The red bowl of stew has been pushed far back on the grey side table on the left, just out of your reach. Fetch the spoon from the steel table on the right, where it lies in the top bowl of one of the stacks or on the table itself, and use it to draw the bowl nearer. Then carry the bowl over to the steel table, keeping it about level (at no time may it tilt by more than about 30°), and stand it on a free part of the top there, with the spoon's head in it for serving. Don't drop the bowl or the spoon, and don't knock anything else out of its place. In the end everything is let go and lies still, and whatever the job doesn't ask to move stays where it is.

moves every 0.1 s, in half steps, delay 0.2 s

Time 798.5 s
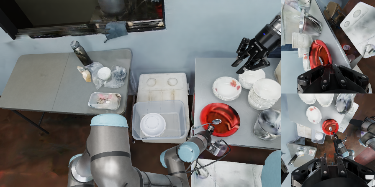C556 R568653365448585489522500402032 L557757346550569553457572446004

hold
L500496502
L500496502
L500496500
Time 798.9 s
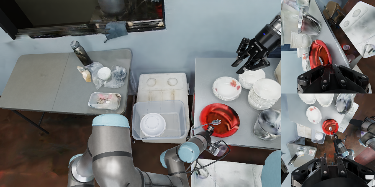C556 R568653365448585489522500402032 L557758346549569553456572446004

L500496500
L500496500
L500496500
L500496500
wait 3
L500504500
L500506500
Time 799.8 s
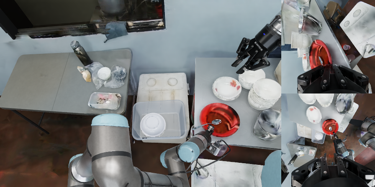C556 R568653365448585489522500402032 L557757346549569553457572446004

L500508500
L500510500
L498512500
L498514500
L498514500
L498512500
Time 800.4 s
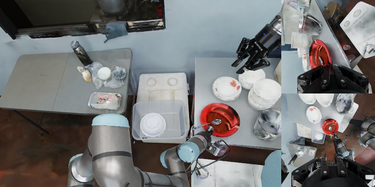C556 R568653365448585489522500402032 L557758346550569553457572446004

L500512500
L500512498
L500514498
L500514498
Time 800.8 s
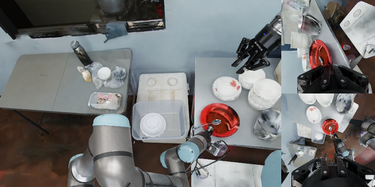C556 R568653365448585489522500402032 L557759346550569553457572446004

L500514498
L500514500
L500514500
L500512500
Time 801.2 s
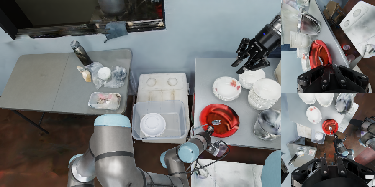C556 R568653365448585489522500402032 L557760346550569553457572446004

L500512498
L500514498
L500500500
L500500500500500500496
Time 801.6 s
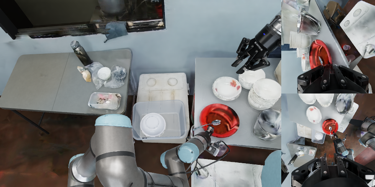C556 R568653365448585489522500402032 L557760346550569553457573446004

L500498500
L500496498
L500496498
L500496498500500500520
L500498498500500500520
L500500498500500500520
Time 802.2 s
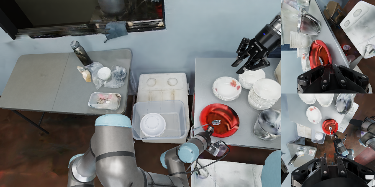C556 R568653365448585489522500402032 L557760346550568553457573446004

L500500498500500500520
L500502498500500500510
hold
hold
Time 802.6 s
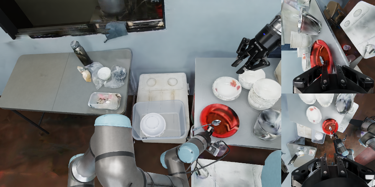C556 R568653365448585489522500402032 L557759346550568553458573446024

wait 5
L494496497
L489490491
L476470476
L465448461
L447420442500500500507
L432400427500500500507
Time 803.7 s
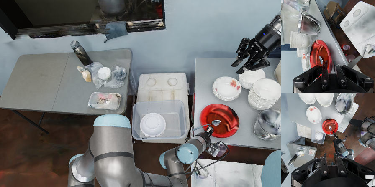C556 R568653365448585489522500402032 L555758344550569553457573446024

L423388416500500500523
L416382411500500500523
L425398422500500500526
L438414435500500500524
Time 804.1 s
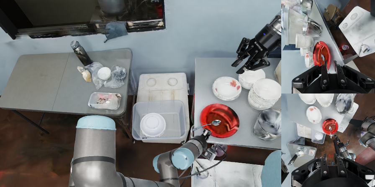C556 R568653365448585489522500402032 L549748337550569553457573446030

L456442458500500500513
L474464474500500500508
L485480487
L493488493
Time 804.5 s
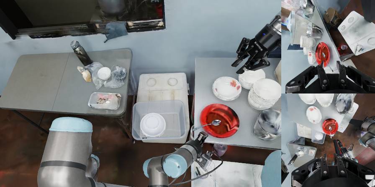C556 R568653365448585489522500402032 L541738329549569553457573446053

L496492496
L498494498
hold
hold
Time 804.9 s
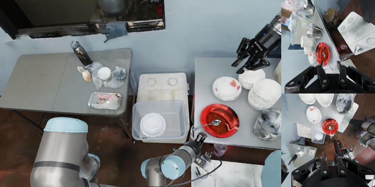C556 R568653365448585489522500402032 L539736327549569553457573446055

hold
hold
hold
hold
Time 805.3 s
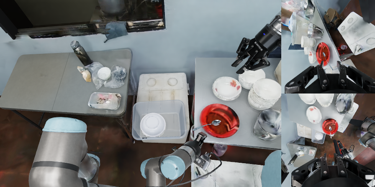C556 R568653365448585489522500402032 L539735327549569553457573446055

hold
hold
hold
hold
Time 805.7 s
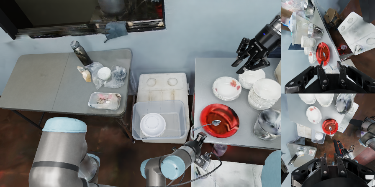C556 R568653365448585489522500402032 L539735327550569553457573446055

hold
hold
hold
hold
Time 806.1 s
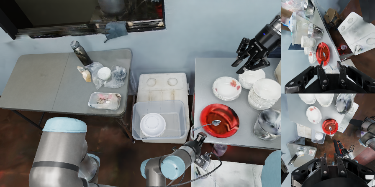C556 R568653365448585489522500402032 L539735327550569553457573446055

hold
hold
hold
hold
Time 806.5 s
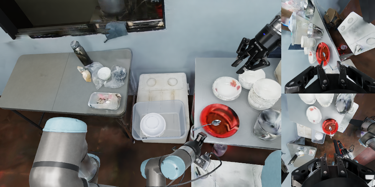C556 R568653365448585489522500402032 L539736327549569553457573446055

done
